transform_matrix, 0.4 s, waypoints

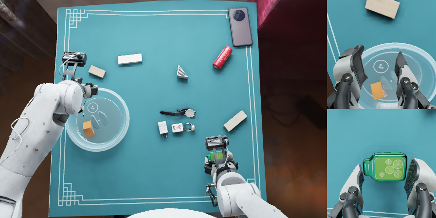R 201 -178 48, 41 4 -91, 12 -99 1, 66. L 456 262 87, 35 -4 -94, -9 -100 1, 44. Camera 237 11 992, 15 -1 -99, -2 -100 0
right matrix: 0.906 0.117 0.408 0.201 0.111 -0.993 0.037 -0.178 0.409 0.012 -0.912 0.048; gripper: 0.066
left matrix: 0.933 -0.088 0.348 0.456 -0.078 -0.996 -0.043 0.262 0.350 0.013 -0.937 0.087; gripper: 0.044

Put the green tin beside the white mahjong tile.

right matrix: 0.905 0.097 0.415 0.224 0.086 -0.995 0.045 -0.135 0.417 -0.005 -0.909 0.076; gripper: 0.026
left matrix: 0.947 0.002 0.322 0.416 0.006 -1.000 -0.010 0.267 0.322 0.011 -0.947 0.085; gripper: 0.043
